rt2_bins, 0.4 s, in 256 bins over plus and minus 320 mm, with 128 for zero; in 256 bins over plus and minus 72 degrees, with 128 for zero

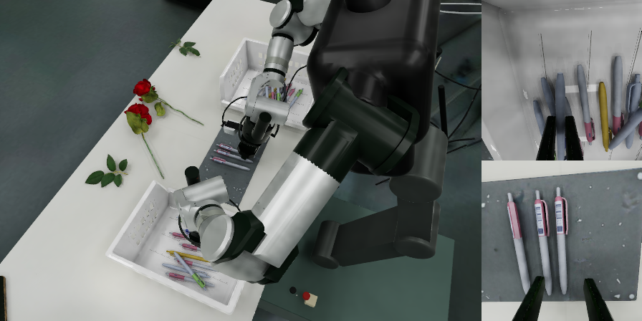R 249 -41 34, 20 -2 -98, -10 -99 0, 46. L 258 290 42, -1 0 -100, 10 100 0, 10. Camera 38 609 1007, 19 -52 -84, -94 -35 0

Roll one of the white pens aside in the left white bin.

0 128 128 128 128 128 128 118 127 120 128 128 127 142 255
